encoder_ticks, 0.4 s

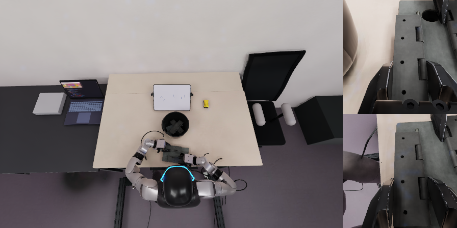R joints -7 -53 29 -36 21 26 40, 164 -31 30, 13 84 -53, 99 -16 -1, 37. L joints -41 48 -42 13 -27 -2 -70, 248 38 30, -12 -84 -53, -99 15 -1, 37. Camera 48 17 1081, 40 0 -92, -4 -100 -1
1973,1447,2373,1636,2285,2347,2503,37,1583,2590,1576,2198,1746,2024,1256,37

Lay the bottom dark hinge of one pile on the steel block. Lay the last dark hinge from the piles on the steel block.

1972,1448,2375,1639,2284,2346,2505,51,1586,2583,1569,2198,1745,2030,1257,51
